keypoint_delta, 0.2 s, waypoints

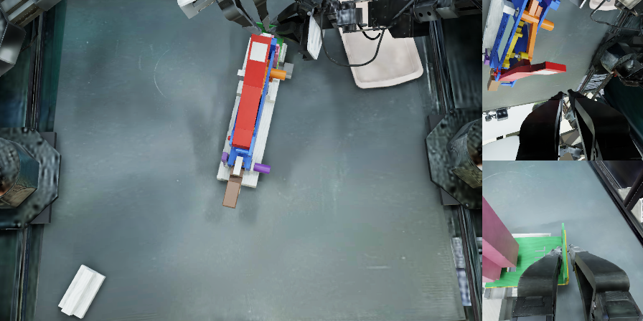R 58 813 485, -86 48 18, 21 0 98, 4. L 26 576 347, 45 87 -22, 86 -36 36, 0. Camera 874, -1 97 24, 100 1 0

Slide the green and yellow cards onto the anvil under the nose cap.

R501502502497501486504502515 L500500500500500500500500500
